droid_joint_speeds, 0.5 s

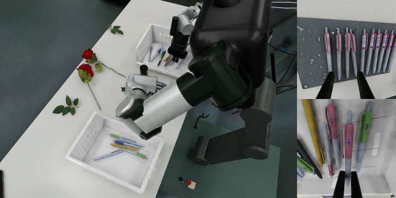R joints -11 -63 35 -102 -54 51 42, 202 -306 51, 3 17 -98, -98 19 0, 9. L joints -60 38 -78 -93 45 55 13, 272 47 60, 8 -22 -97, -2 -98 22, 44. Camera 38 609 1007, 19 -52 -84, -94 -35 0

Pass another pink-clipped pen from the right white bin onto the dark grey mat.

[0.00, 0.00, 0.00, 0.00, 0.00, 0.00, 0.00, 1.00, 0.47, 0.44, 0.77, -0.52, 0.83, -0.62, 0.80, 0.46]
